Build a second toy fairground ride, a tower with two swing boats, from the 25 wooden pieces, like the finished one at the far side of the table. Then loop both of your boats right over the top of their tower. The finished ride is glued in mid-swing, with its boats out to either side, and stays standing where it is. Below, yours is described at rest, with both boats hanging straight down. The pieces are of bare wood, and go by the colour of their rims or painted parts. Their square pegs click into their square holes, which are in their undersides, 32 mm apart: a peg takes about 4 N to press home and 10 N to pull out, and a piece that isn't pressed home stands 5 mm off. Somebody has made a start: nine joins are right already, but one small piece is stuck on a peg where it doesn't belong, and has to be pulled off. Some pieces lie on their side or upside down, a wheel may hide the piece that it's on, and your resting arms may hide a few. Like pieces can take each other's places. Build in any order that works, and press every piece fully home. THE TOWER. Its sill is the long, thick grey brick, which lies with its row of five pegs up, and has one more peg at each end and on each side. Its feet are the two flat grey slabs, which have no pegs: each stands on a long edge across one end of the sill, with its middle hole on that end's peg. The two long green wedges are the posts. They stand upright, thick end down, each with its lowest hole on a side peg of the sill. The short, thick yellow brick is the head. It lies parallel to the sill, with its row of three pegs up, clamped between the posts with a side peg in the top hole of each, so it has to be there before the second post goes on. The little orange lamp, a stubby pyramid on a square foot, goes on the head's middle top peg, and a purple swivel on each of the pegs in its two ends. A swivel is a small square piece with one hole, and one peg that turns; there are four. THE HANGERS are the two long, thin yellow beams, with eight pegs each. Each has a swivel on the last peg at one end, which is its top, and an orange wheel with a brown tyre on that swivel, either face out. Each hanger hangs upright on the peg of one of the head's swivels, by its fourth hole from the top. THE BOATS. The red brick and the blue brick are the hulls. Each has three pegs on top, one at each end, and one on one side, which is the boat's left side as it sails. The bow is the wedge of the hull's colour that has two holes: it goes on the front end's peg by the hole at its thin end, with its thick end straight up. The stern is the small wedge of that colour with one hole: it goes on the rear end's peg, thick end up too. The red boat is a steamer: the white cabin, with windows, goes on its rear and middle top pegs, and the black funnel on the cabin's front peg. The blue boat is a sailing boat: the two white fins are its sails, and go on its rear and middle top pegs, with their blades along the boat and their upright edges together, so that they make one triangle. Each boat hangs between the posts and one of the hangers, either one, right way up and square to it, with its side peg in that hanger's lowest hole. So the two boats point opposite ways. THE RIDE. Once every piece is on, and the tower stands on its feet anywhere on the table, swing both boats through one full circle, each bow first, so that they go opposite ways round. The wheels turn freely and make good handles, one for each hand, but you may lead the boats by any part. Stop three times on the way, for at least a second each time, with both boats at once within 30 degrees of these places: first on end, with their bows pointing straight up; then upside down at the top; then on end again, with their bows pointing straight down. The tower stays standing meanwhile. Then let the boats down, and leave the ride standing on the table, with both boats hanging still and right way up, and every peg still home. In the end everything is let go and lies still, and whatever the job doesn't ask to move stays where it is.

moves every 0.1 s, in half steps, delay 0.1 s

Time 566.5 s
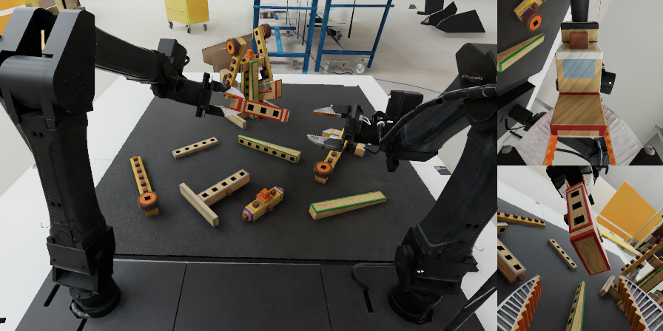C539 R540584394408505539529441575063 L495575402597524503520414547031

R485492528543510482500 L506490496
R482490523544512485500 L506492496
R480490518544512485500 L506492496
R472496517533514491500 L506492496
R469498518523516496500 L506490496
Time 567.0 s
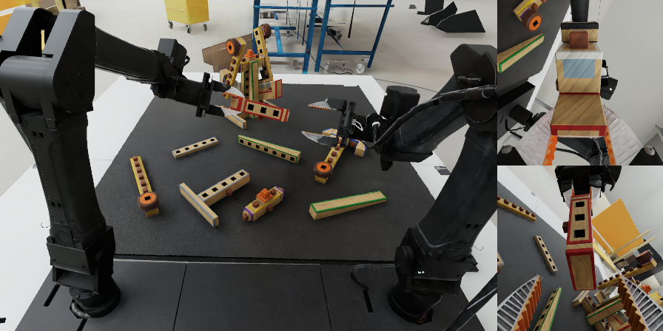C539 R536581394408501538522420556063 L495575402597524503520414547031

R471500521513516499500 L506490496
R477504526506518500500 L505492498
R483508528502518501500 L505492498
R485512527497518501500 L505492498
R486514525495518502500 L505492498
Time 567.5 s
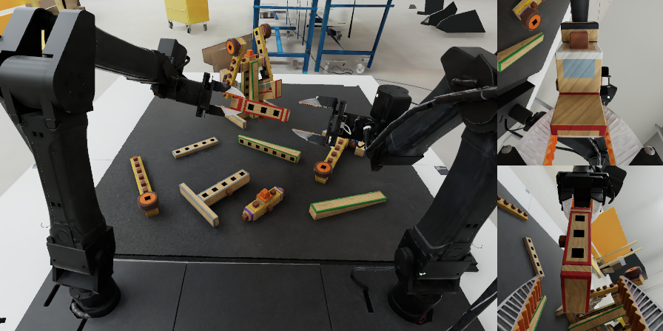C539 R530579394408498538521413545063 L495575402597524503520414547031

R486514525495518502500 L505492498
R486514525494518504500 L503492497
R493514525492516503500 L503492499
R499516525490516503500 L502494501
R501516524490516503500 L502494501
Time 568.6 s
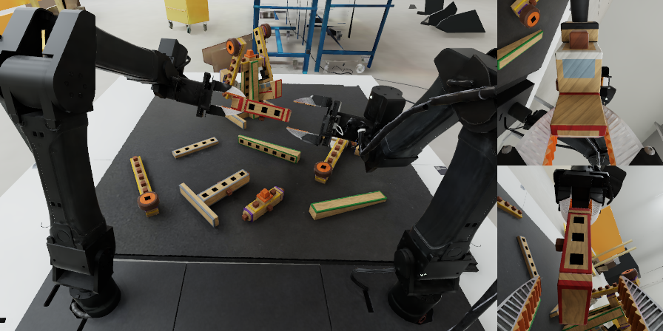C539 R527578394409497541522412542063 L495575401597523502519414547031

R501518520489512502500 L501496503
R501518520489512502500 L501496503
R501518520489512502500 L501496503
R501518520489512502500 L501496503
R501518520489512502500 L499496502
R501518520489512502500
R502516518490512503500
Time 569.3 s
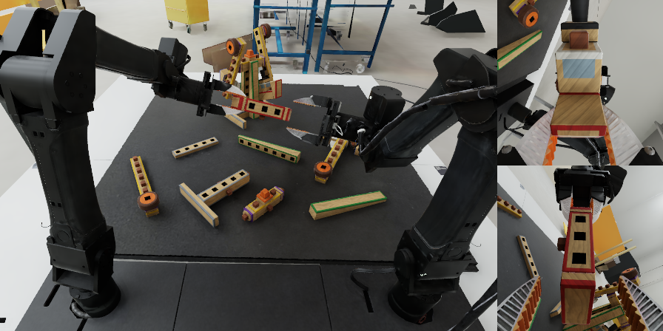C539 R527579395409497542523412543063 L495574402597522501519414546031

R502510516492510503500
R503504510495506502500
R502498507
R500498504
R500498504
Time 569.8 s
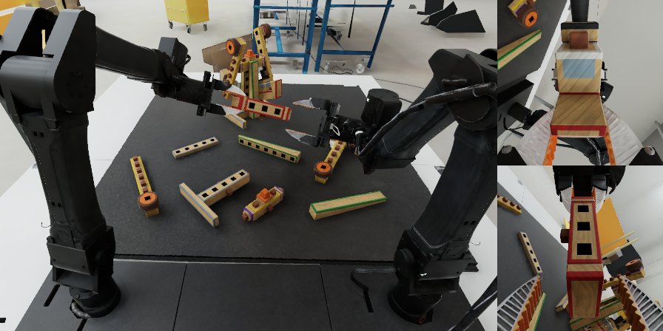C539 R527581396411498545525415546063 L495574402597522501519413546031

R500498504
R500498504
R500498504
R500498504
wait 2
R499496502
R500496500
R484494507501502498500
R470490512498504495500
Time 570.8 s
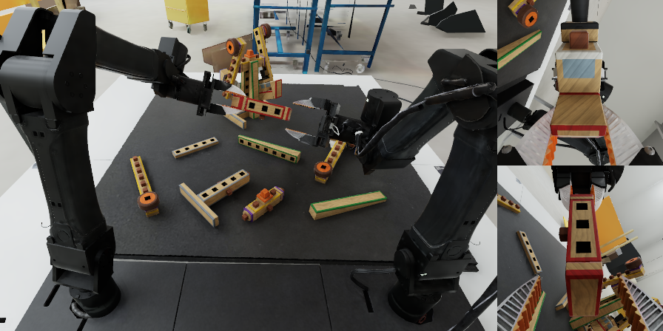C539 R527581397411498546526415546063 L495574402597522501519414546031

R472490511498504495500
R476488519500504496500
R482486523503504497500
R480484524505504498500
R481488521505502498500
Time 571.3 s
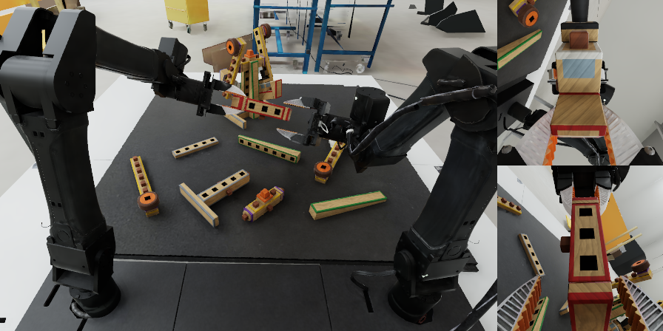C539 R521580398411500546525416548063 L495574402597522501519414547031

R484496520
R486498520
R486496520
R486496518
R490496515
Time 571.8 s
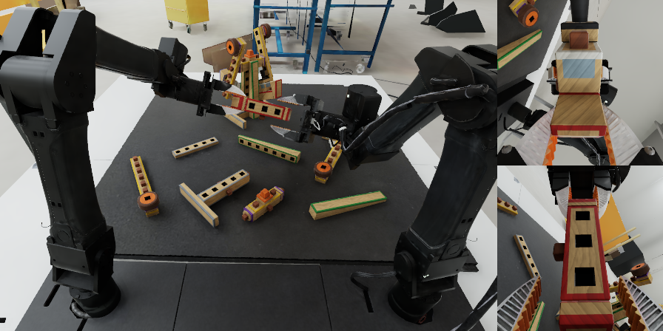C539 R518580400411500546525415547063 L495574402597522501519414547031

R491496513
R493496512
R496496511
R498496510
R499494508
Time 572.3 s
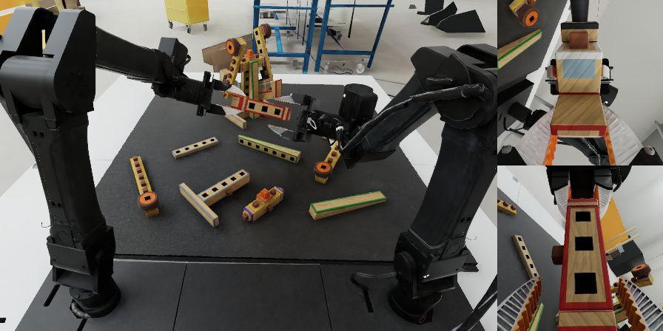C539 R516580401412500547525415547063 L495574402597522501519414547031

R499494508
R500496506
R500498506
R500496506
R500498504
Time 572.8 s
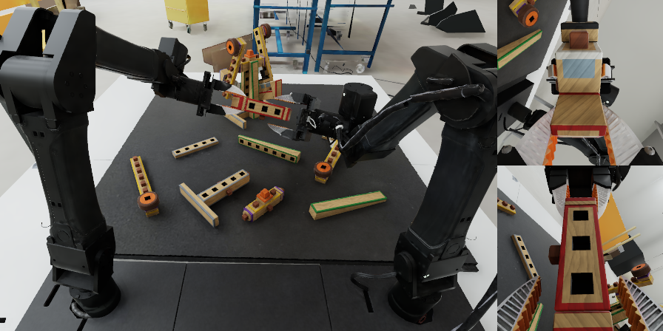C539 R516580402412500547525416547063 L495574402597522501519414547031

hold
hold
R501500503503500497460
R501500503503500497460
R501498503501500498475
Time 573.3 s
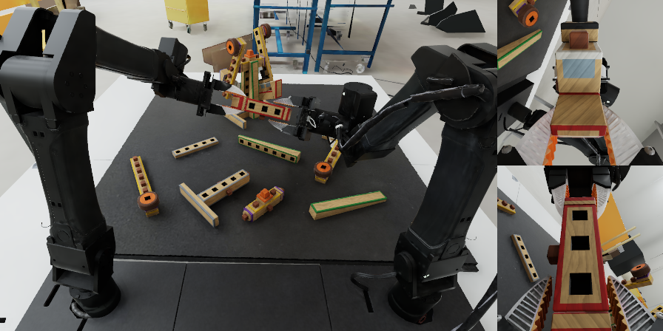C539 R516580402412500547525415547038 L495574402597522501519414547031

R499498502501500498489
R499498502501500498490
R501498503501500498490
hold
hold
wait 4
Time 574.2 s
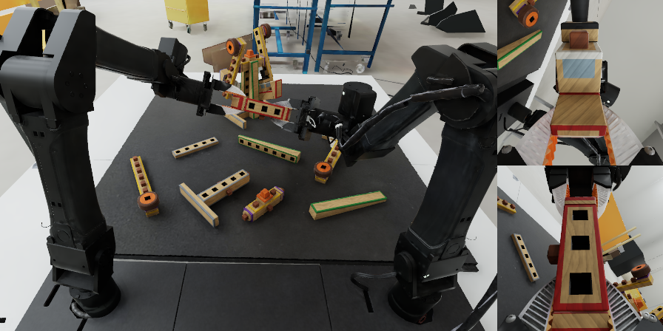C539 R516580402412500547524415547031 L495574402597522501519414547031

hold
hold
hold
L503500499500500500534
L503500499500500500534
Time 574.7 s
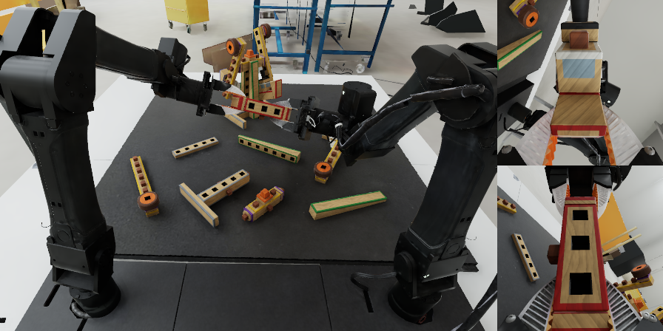C539 R516580402411501547524415547031 L495574402597522501519414547037

R501496498 L503500499502500501521
R498486499507500503490
R499482497507500503490
R499482497507500503490
R499482497507500503490
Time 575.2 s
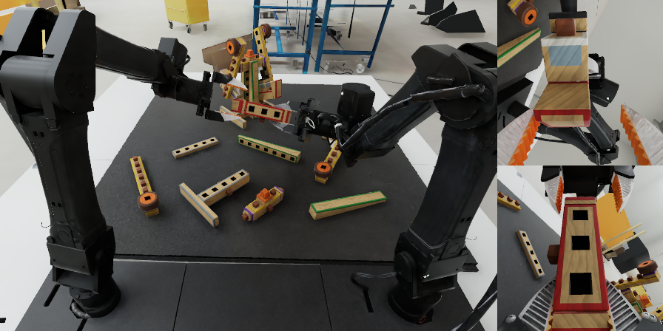C539 R516582402412504547523416549031 L495574401598522501519414547063

R499482497509500504490
R499482497509498505490
R499480497509498505490
R499480497509498505490
R498480495509498505490
R493488508492498503490 L477500504
R488494519477496504490 L455496506
R486496525466496506490 L436510522499494513500
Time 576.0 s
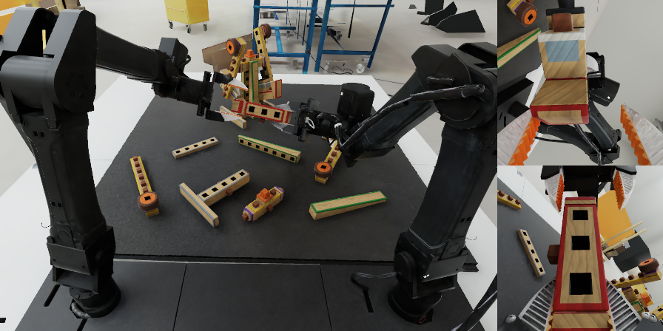C539 R516583403412505548523417551031 L495573401598522500519413545063

R484500524459496506490 L424530537496488522500
R488510515459496506490 L431552535489488524500
R488516510457496505490 L434578528484488530500
R486518508455496506490 L434586528482488536500
R486516508457494507490 L436578527484488535500
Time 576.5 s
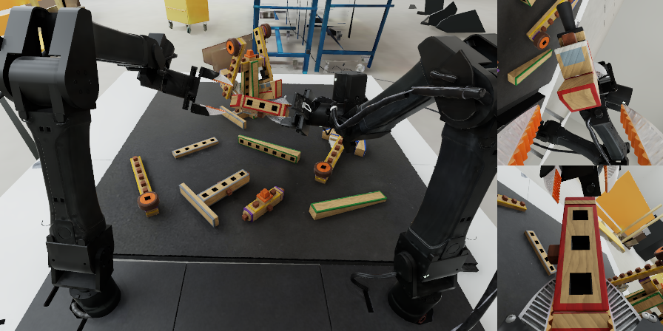C539 R515582408413514546523429566031 L485575409594532508526413541063

R485514505457494507490 L430578527486488537500
R484512502455494506490 L425584523483488538500
R484508498457494507490 L428580520484490537500
R482506495457494507490 L423584515481492538500
R484508492454494508490 L418584511480492540500
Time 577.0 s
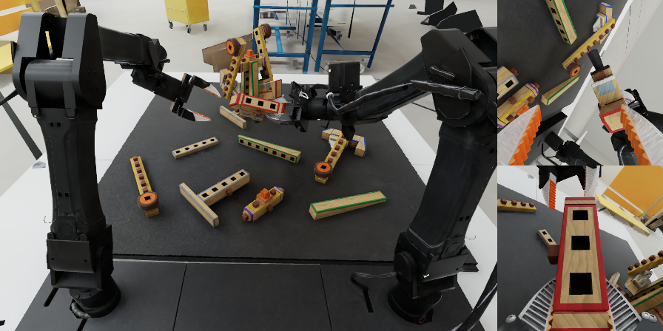C539 R514583411413525543525446580031 L474586417585551514540420544063

R483508489456492509490 L422578507482494536500
R482506486454492508490 L416580500479494537500
R480502484453492510490 L412582496479496539500
R481498482455492511490 L417578494477498536500
R481496478455492511490 L411578487475498537500
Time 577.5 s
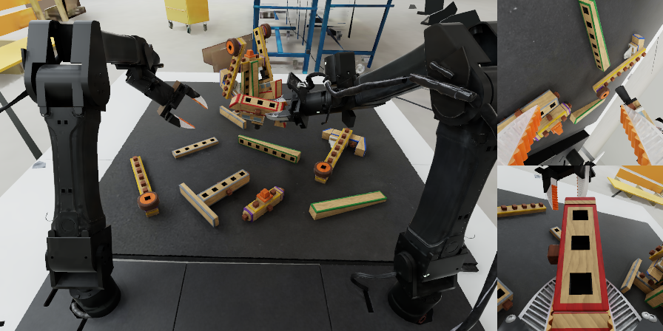C539 R514584412414535539526465590031 L462596422572568515555431547063

R480496475453492512490 L407578481472500539500
R480494475455492511490 L411572476473500537500
R479492471454492512490 L406572470471502536500
R478490468453492512490 L402574465469504537500
R478490468454492512490 L409568463469504535500
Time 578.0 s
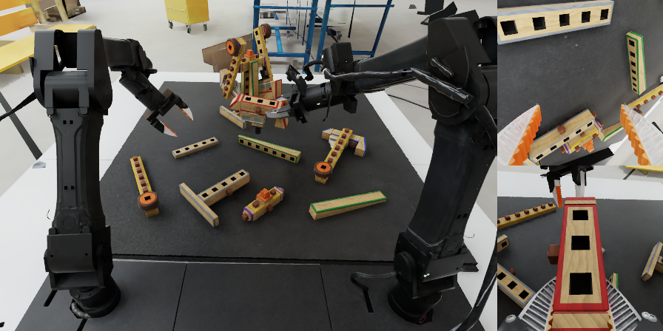C539 R514583411416543532529485595031 L449606425556582512568446550063

R479486466452494514490 L403568456467506535500
R480486462450494513490 L402566449465508536500
R479486464454494514490 L408558450466508532500
R480484462452496514490 L405558442464508533500
R480484458450496513490 L400556436461510534500
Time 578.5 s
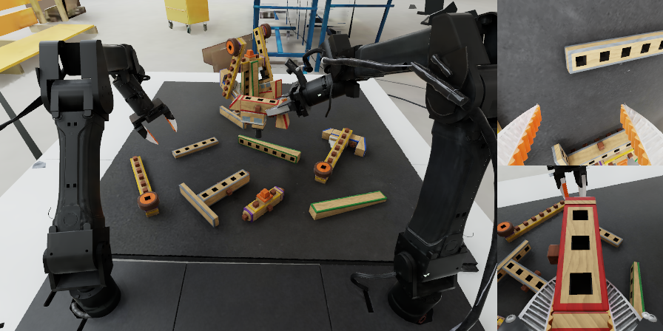C539 R514581408417550524531506595031 L434614424539592504578464551063

R480482462452496514490 L407550436463510531500
R479478460450496513490 L404548431458510531500
R480478456447498514490 L400546425455512532500
R480480456452498514490 L410540427457512528500
R482480452446498513490 L435530430462508520500
